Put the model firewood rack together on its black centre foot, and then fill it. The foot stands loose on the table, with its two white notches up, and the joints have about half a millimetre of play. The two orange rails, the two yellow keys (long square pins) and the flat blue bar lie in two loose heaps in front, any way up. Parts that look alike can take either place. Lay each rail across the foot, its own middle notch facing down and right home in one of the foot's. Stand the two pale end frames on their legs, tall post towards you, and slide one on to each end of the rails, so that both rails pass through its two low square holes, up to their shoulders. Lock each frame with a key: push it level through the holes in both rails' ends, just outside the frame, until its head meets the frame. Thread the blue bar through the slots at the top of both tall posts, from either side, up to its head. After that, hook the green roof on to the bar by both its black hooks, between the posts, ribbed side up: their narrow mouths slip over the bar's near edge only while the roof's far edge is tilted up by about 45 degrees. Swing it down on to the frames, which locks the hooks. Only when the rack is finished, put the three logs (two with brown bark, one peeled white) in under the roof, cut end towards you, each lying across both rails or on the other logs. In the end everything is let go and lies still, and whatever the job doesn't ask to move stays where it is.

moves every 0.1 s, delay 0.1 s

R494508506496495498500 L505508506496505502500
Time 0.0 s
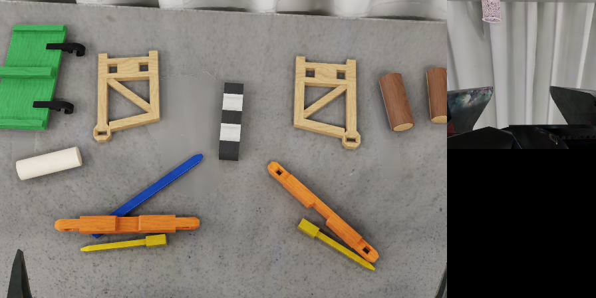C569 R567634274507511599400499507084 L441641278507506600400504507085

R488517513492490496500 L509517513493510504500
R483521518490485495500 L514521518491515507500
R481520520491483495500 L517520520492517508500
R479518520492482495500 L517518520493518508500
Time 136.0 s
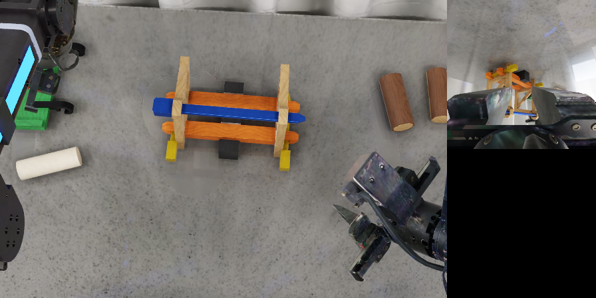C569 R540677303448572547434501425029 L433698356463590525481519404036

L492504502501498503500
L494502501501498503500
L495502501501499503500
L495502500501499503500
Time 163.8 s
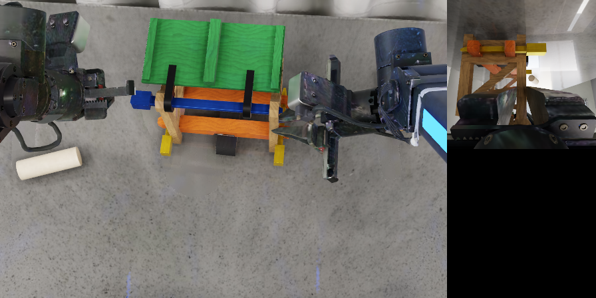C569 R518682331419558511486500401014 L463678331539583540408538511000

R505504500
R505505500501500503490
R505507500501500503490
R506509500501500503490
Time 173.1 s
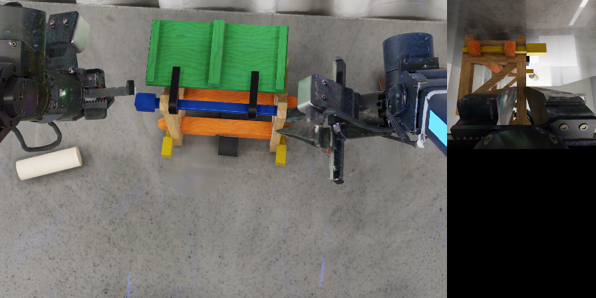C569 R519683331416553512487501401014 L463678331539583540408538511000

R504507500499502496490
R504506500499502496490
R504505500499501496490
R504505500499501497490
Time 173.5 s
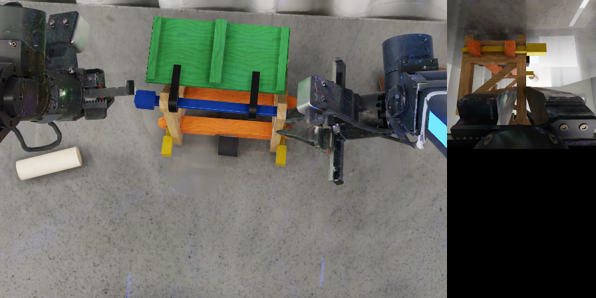C569 R519683331416553512487501401014 L463678331539583540408538511000

R504505500499501497490
R504505500499501497490
R504505500499501497490
R503505500
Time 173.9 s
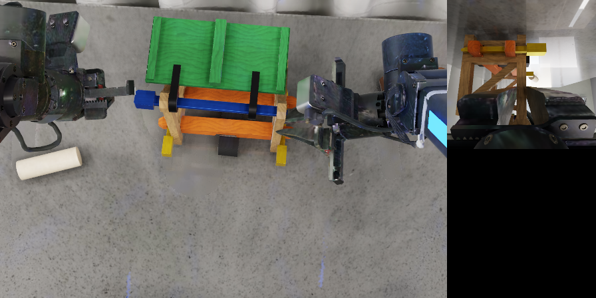C569 R519683331417554512487501401014 L463678331539583540408538511000

R503505500
R503504500
R503503500
R502503500
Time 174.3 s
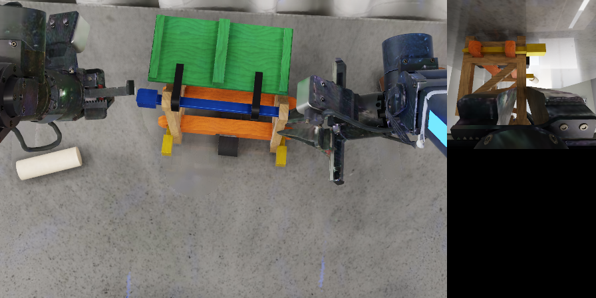C569 R520684331417555512487501401014 L463678331539583540408538511000

R501502500
hold
hold
hold
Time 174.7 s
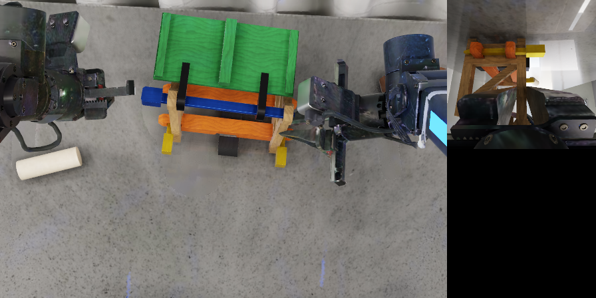C569 R521685331418557512486501401014 L463678331539583540408538511000

R498498501
R498498501
R498498501
R498498500
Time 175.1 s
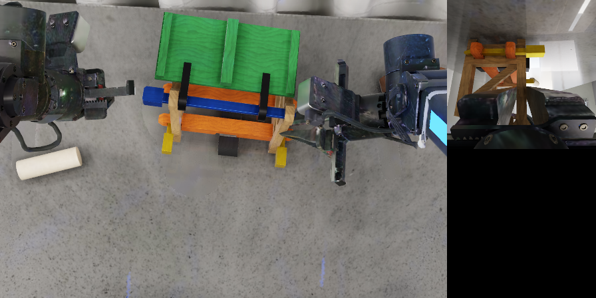C569 R521685331419557512486500401014 L463678331539583540408538511000

R498498500
R497497500
R495495500500500500490
R493492501
R492490501500500499490
R491488501500499499490
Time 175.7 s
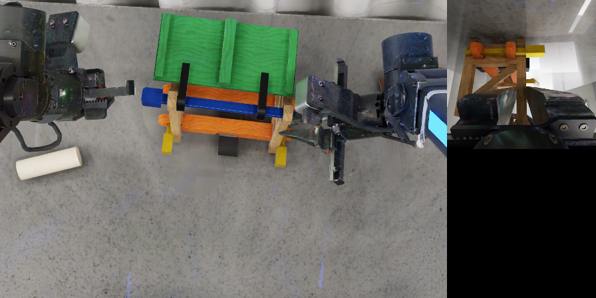C569 R520684331420559512485500401014 L463678331539583540408538511000

R490487501
R490486501501499502490
R491486500501499503490
R493487500501499504490
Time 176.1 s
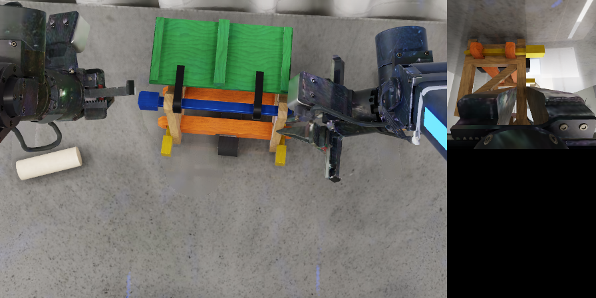C569 R519683331423563512485500401014 L463678331539583540408538511000

R495487500501498505490
R497488500501498506490
R498488499501498507490
R498488499502499507490
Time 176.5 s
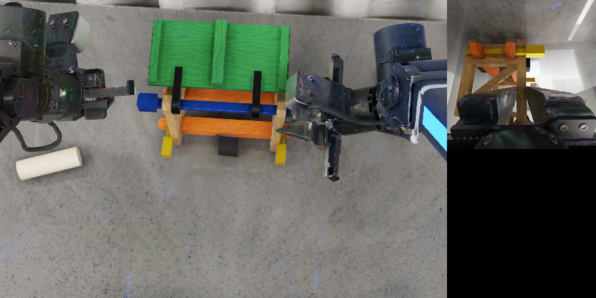C569 R519683331424564512485500401014 L463678331539583540408538511000

R499488499502499507490
R497488500501499507490
R496487500501498506490
R495487500501498506490
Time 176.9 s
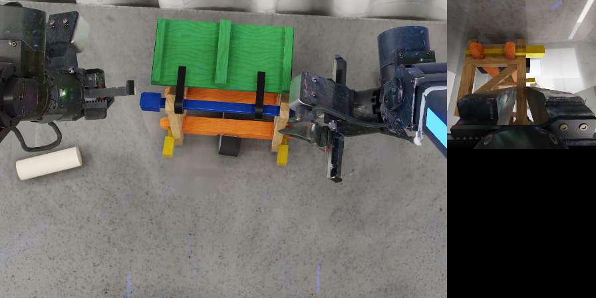C569 R520683331424563512484500401014 L463678331539583540408538511000

R495488500501498507490
R495488500501498506490
R495489500501499506490
R495490500501499506490
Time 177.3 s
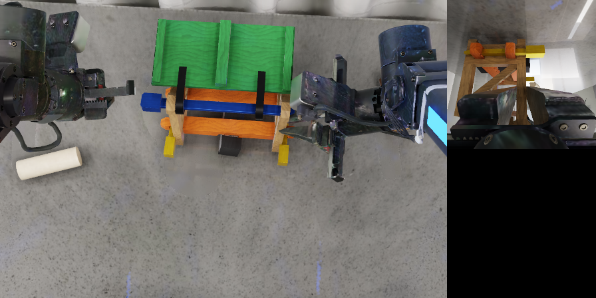C569 R520683331423563512485500401014 L463678331539583540408538511000

R495491500501499505490
R496491500501499504490
R496492500501499504490
R496493500501499503490
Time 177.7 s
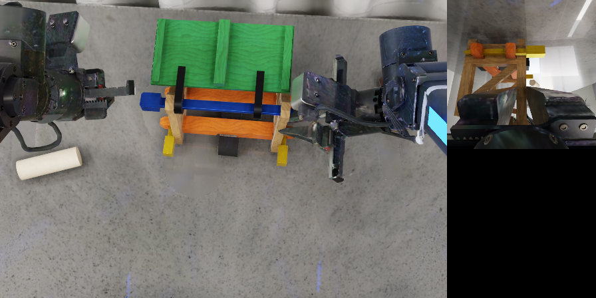C569 R520683331422562512485500401014 L463678331539583540408538511000

R496493500501499503490
R497493500501499503490
R497494500501499503490
R497494500501499503490
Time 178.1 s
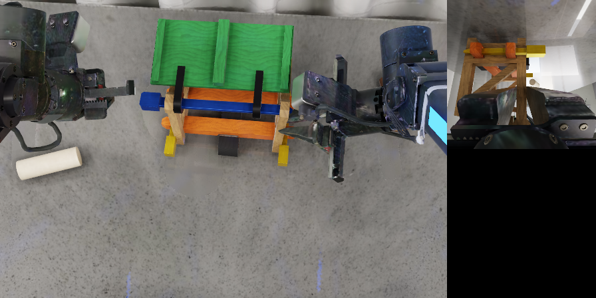C569 R520682331422561512485500401014 L463678331539583540408538511000

R497495500
R497496500
R498498500
hold
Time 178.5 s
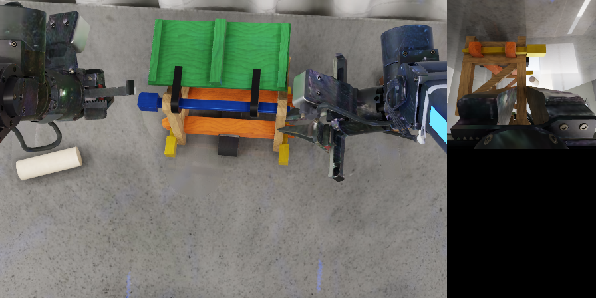C569 R520681331420559512485500401014 L463678331539583540408538511000

hold
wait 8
R501503501
R503504501500500501490
R504506501500500502490
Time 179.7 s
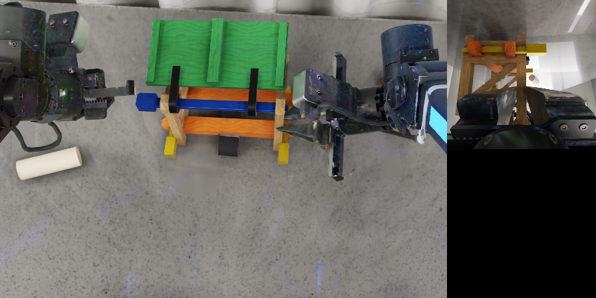C569 R519680331420559512486500401014 L463678331539583540408538511000

R505507501500500504490
R505508500500501504490
R505507500500501504490
R504507501500501504490
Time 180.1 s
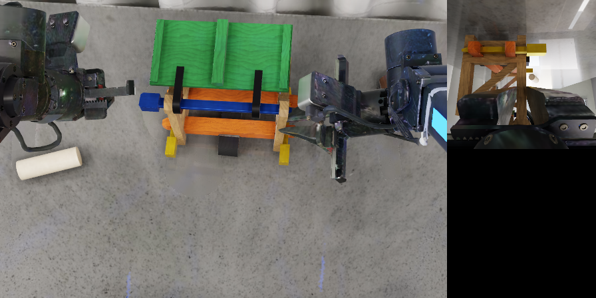C569 R520682331418555512486500401014 L463678331539583540408538511000

R504507501500500504490
R504507501500500504490
R504508500500500503490
R503507500
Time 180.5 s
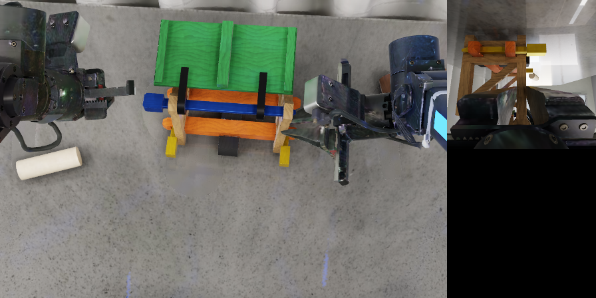C569 R521683331415552512486500401014 L463678331539583540408538511000

R502507500500501502490
R501506501
R501505501499501499490
R500504500
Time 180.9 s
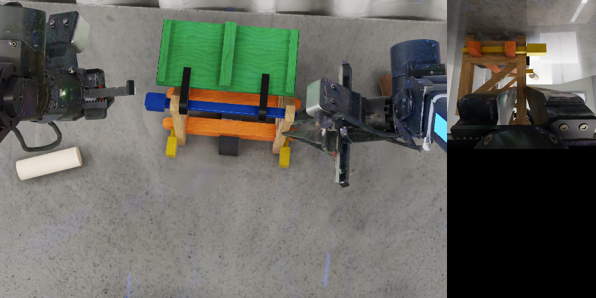C569 R522684331414550512486501401014 L463678331539583540408538511000

R501504500
R501504501
R501504501
R501504500
R501504500
R501504500
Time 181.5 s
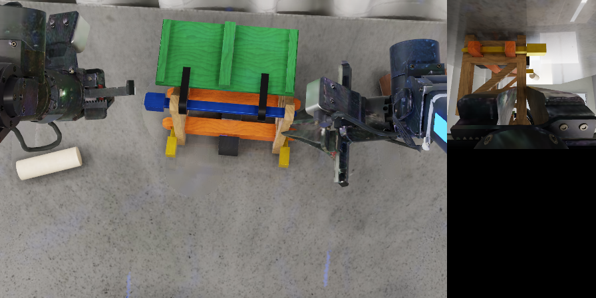C569 R521685331415551512486500401014 L463678331539583540408538511000

R501504500
R501503500
R501503500
R501503500
R501502500
R501502500
R501502500
R501502500
R501502500
R501502500
R501502500
R501502500 L507500499
R500502500500500498490 L514499497
R500502500500500497490 L521499496500499500500
R499502500500500496490 L521499496
R500502500500500496490 L513499498
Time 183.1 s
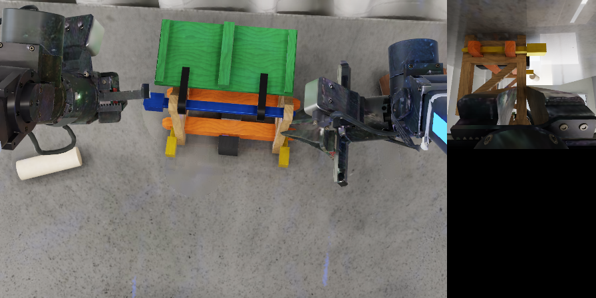C569 R521685331415551512486500401014 L469678330539583540408538512000

R500501500499500497490 L509500499501498500500
R500501499499500497490 L509499500
L510499500
L509499500
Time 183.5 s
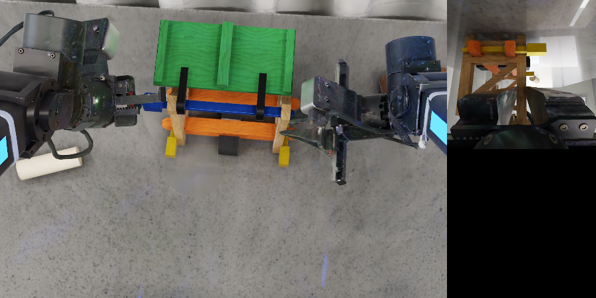C569 R521685331416554512486501401014 L472679329538583541408538510000

L510499500
L513499499
L515498499
L516498499
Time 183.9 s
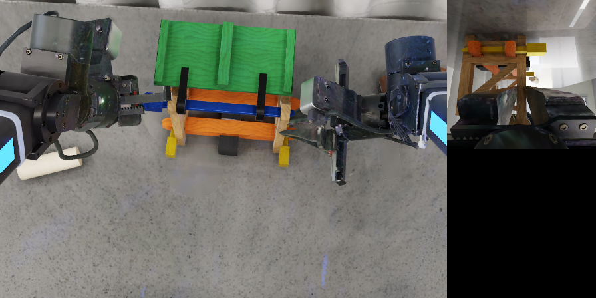C569 R521685331417554512486501401014 L473679329535584542407536508000

L515498499
L514498499500502497500
L510498499500502497500
L507498499500502497500
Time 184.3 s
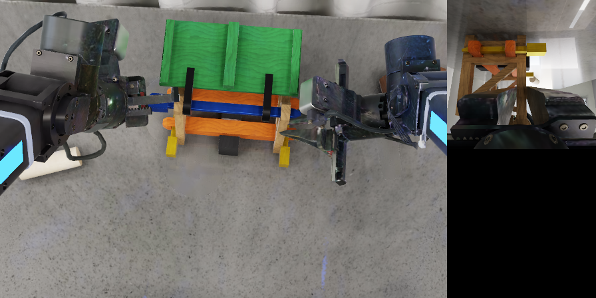C569 R521685331417555512486501401014 L475679329535584542407535508000

L507498499500502497500
L508498499500502497500
L508498499500502497500
L508498499500502497500
L508498499500502497500
L508498499500502497500
L507498499500502497500
L507498499500502497500
L506498499
L505499500
